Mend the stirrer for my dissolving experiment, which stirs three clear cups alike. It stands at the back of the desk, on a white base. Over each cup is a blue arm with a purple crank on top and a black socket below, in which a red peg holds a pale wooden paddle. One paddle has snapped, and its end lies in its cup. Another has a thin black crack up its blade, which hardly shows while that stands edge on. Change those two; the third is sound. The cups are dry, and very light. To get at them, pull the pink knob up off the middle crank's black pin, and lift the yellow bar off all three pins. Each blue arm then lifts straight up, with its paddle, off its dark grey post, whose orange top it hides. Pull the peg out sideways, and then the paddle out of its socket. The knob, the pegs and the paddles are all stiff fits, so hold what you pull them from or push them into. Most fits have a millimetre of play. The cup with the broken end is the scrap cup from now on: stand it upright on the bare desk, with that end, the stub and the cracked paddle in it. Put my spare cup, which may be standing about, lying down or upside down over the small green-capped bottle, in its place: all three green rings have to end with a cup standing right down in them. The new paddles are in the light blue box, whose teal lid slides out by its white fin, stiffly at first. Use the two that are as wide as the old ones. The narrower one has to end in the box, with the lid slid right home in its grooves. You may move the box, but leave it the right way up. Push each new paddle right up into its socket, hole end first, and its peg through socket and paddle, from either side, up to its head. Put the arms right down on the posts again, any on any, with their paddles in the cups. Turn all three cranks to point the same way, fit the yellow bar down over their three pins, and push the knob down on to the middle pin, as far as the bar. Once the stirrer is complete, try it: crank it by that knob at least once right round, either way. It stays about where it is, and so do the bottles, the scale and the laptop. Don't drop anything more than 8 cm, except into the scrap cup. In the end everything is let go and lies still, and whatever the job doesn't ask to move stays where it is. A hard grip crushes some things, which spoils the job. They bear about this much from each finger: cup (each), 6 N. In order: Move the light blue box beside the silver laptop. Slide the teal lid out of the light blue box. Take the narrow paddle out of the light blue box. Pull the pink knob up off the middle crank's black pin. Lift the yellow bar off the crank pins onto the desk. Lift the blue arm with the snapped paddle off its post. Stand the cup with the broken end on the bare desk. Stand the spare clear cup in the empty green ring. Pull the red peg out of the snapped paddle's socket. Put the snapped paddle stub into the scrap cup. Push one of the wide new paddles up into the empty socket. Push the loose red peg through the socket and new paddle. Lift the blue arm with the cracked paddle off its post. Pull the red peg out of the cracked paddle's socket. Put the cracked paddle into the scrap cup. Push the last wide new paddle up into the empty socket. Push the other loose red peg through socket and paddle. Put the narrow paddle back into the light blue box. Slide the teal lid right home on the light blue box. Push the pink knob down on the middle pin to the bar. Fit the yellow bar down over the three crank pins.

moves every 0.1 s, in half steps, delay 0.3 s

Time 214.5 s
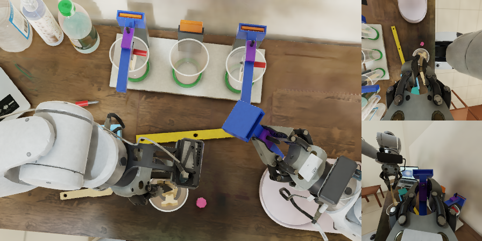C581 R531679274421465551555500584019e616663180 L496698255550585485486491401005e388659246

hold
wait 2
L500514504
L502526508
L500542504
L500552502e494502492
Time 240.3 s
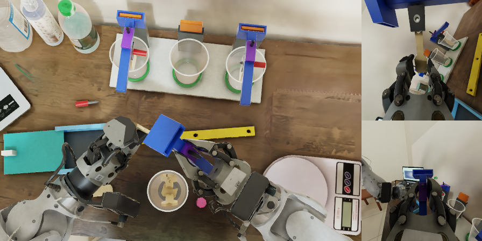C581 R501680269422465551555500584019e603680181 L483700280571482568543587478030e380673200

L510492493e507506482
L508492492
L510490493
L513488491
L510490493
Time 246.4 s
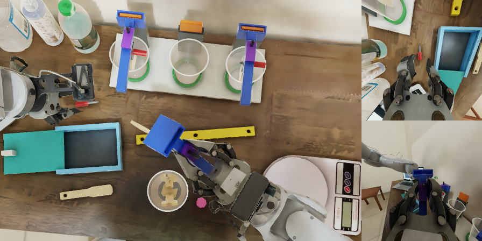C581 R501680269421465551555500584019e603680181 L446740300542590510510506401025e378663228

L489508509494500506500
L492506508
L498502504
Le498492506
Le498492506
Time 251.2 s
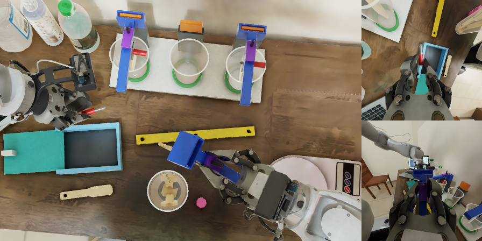C581 R510688265412482543544500590019e613668181 L454731292555583496526478406010e375654232

L534456460475482480490
L535458458475484479490
L534460460475484479490
L534462460475484480490
L535464458475484479490
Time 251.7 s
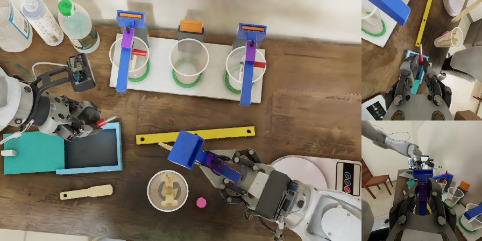C581 R510688265412482543544500590019e613668181 L463721282571569488533452419010e372651229

L537466458475484479490
L535468458475482480490
L537470458475484479490
L535472456473484478490
L537476456473484480490
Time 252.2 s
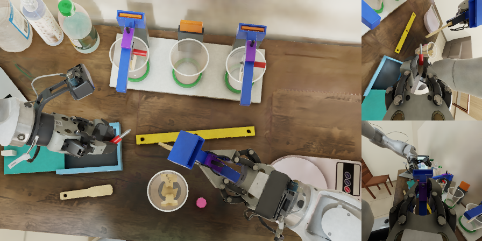C581 R510688265412482543544500590019e613668181 L472711272585551487533429438010e369649225

L537478454473484480490
L537480454473484478490
L537482454473484478490
L539484456473484478490
L541484454473484478490
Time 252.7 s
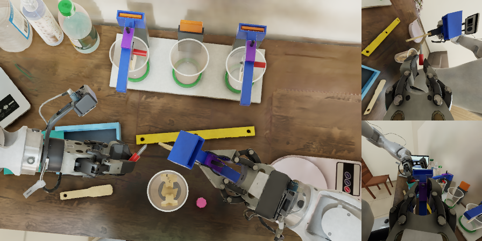C581 R510688265412482543544500590019e613668181 L482704261595530492525411462010e368649221

L543488454473484478490
L543490454473484478490
L542492462475486480490
L538494470479490483490
L529496480485492487490e515536477
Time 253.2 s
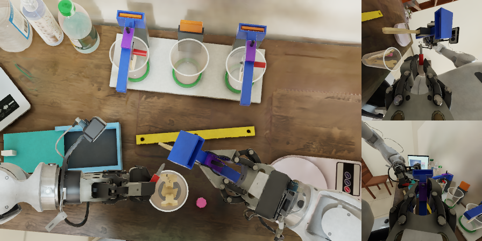C581 R510688265412482543544500590019e613668181 L492701251599511503511402486010e369653217

L524500493492496494490e513532483
L522500505
L519498509
L516498509498498498490
L512498507
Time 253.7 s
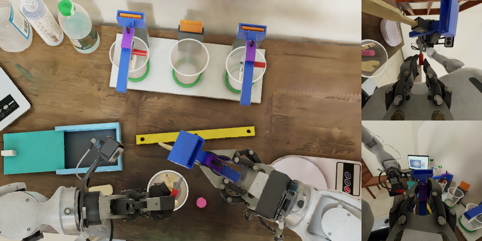C581 R510688265412482543544500590019e613668181 L500700247600503508503400498010e372661213

L512498507
L512498507
L512498507
L510500505
L506500502
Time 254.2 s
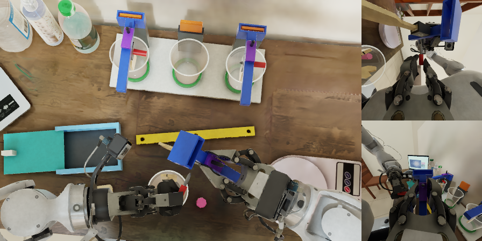C581 R510688265412482543544500590019e613668181 L503700249600502509502400498010e374664214

hold
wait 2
L504500504
L506500506500502498490
L506500508
L505500510500500496490
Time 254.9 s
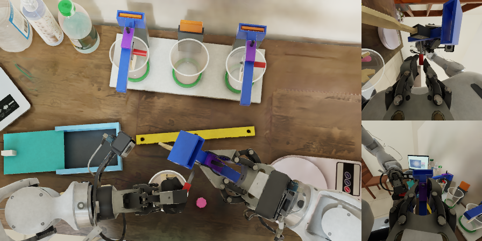C581 R510688265412482543544500590019e613668181 L505700250600502509502400499010e375666214

L505500510
L505500510
L505498510
L504498508
L503498510
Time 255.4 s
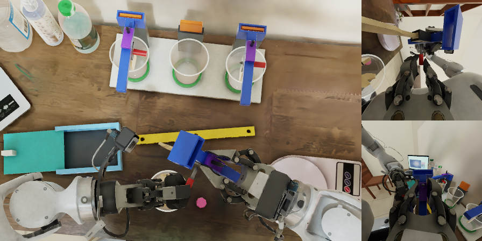C581 R510688265412482543544500590019e613668181 L506701252600500508500400499010e377668215

L505498512
L505498514
L503498510
L503498510
L505498512
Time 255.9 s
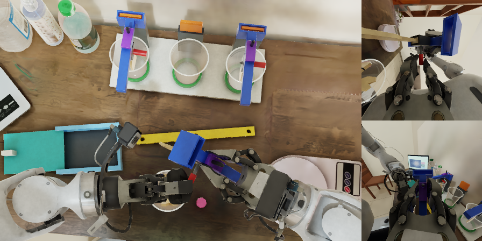C581 R510688265412482543544500590019e613668181 L507701254600500508500400499010e378669216

R496498498 L505498514
R496498496 L503496514
R496498496 L503496514
R496498496 L505498516
L505498516
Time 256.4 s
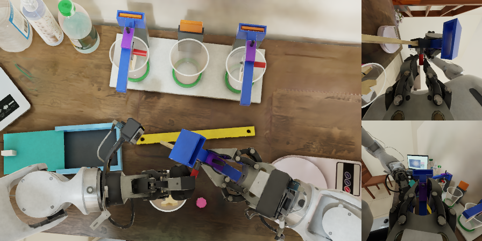C581 R511688265412482544545499589019e613668181 L508701255600500507500400499010e379670217

L503498512
L503498512
L505498514
L505498514
L505498512
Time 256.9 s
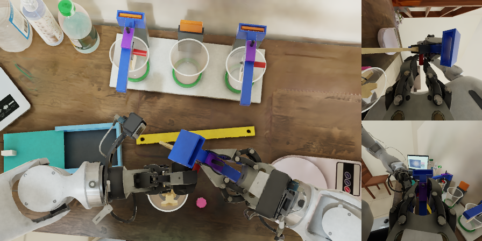C581 R510688265412482544544499590019e613668181 L509700258600500507500400499010e380671218

R496500496 L503498512
R496500494 L501498510
R496500494 L499498510
R494500494 L499498510
R494500494 L499498510
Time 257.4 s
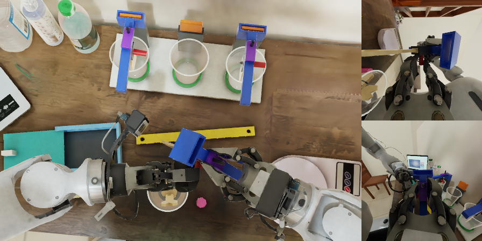C581 R511688266412482544545499589019e613668181 L510701258600500507500400499010e381671219

R496500494 L499498510
R496500494 L499496510
R494500494 L499496510
R494500494 L496498502
R496500494 L492498496
R496500494 L494498496500498500514
L498498502500498500514
L498500502500500500511
hold
L470502492
L443500481502500502500
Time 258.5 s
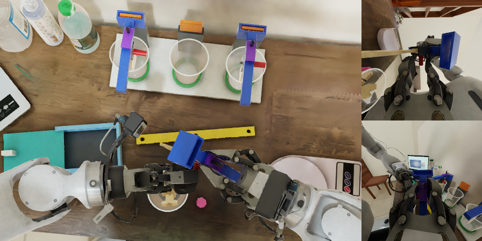C581 R510688265412482543544499590019e613668181 L509700258600500507500400499021e379669218

L455504483
L463512488508506506514
L459518488515510511514
R500492528492516494490 L456528493521514519509
R499486552483528489490 L462530496523518521500
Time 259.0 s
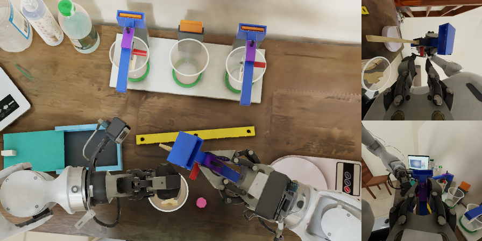C581 R510688264412482543544500590019e613668181 L500701254600502506502400496026e374664217

R495474554483530491490 L466530502525518521500
R493476554483530491490 L464530504525516521500
R491476554482530493490 L464530502525516521500
R493474558482530493490 L464530502525518521500
R493474558482530493490 L464530502525518521500
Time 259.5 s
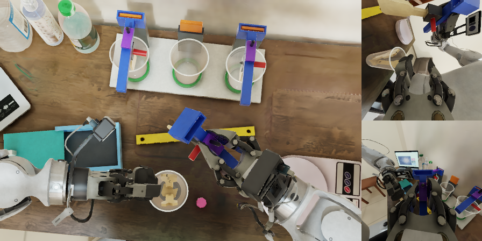C581 R510686276423498564564507577019e612670181 L490709253598520493518405474034e371657218

R491474558484530493490 L464530502527516522500
R489474557484528493490e443558547 L466530500525518521500e494490496
R487476557484528493490e434556560 L466528498525518520500e496492496
R488476561484530493490 L466528500525516520500
R484480559484530493490 L466528496523518521500
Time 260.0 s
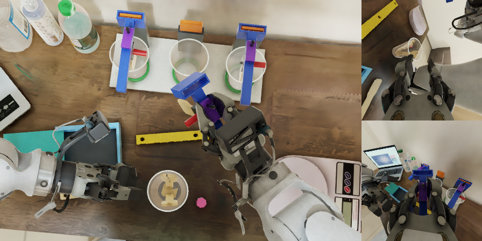C581 R510685290446519582584511553019e603679190 L480718253589542484529419449034e369652219

R484482561484530493490 L466528498525518521500
R482482561484528491490 L466528500525518520500
R484486561484528491490e412506591 L464528498523518519500
R486486561484528491490e405502581 L466528498523518521500
R486494559480530493490 L466530496525518521500
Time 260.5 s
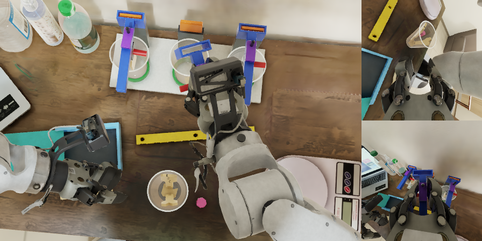C581 R509683305475538589597510523019e586686210 L471725253577562483533439428034e368649219

R486492561483530491490 L466528496525518520500
R486496559484528491490e404478560 L466528494523518521500
R487502557486526491490e395488540 L466530492523518521500
R484532533488518497490 L466530492523518521500
R489548515494506500490 L466530492521518519500
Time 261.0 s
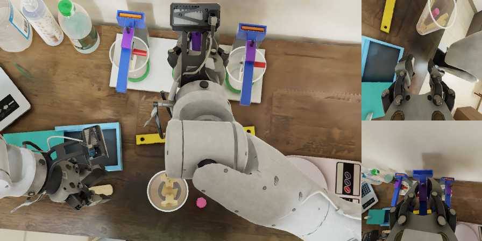C581 R509683320504553585600501494019e568683228 L462733253560579488529464411034e367646219

R498536504e466528468 L480518493511512511500
R500538498e460536458 L484514493509508511500
R494540496 L480516495511510513500
R498542496 L482516493509510511500
R500532500e470522466 L484514495510506509500
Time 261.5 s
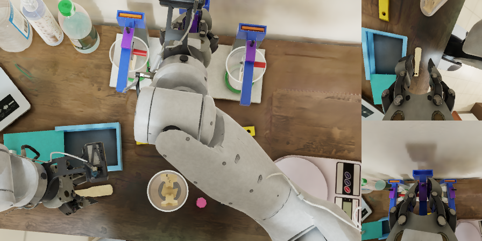C581 R507691325512557582599498487019e554686228 L455739253546588496521484404034e366645218

R502518500e460520466 L492508496504504504500
R496512496 L492508494504506504500
R496502498 L488510497508506506500
Re469508480 L488510493506504506500
Re463510476 L490508493506504506500
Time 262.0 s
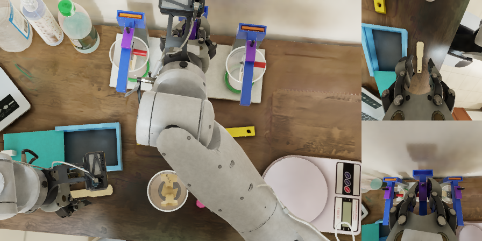C581 R507697324511558581599499487019e547691221 L452741253540592500516493402034e366645218

R496504498 L490508495506506506500
L490508495504506506500
L490510495504504506500
Re473504482 L496506494
Re473506482 L500502494
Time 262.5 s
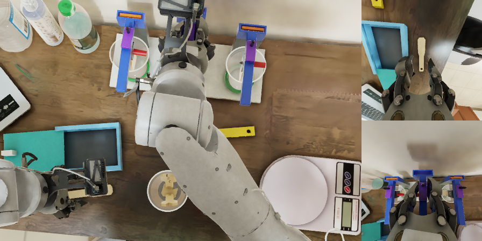C581 R507698324511558581599499487019e543692218 L449743253535594504512500401034e366645217

R498506496
hold
hold
hold
hold
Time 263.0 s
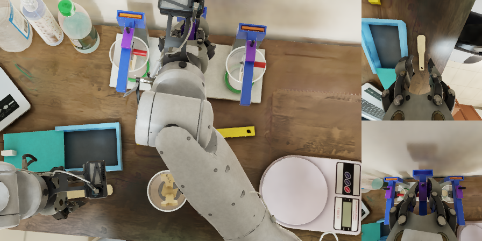C581 R507698324511558581599499487019e541692216 L449744253534594505511501401034e366645217

hold
hold
hold
R498504500
R498508498
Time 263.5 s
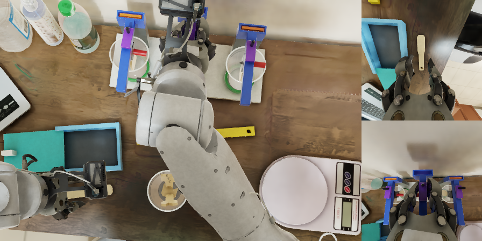C581 R507698324511558581599499487019e541692216 L449744253534594505511501401034e366645217

R500512496
R500514498
R500516498
R500516498
R500516498e490502491
R498516500e490502491
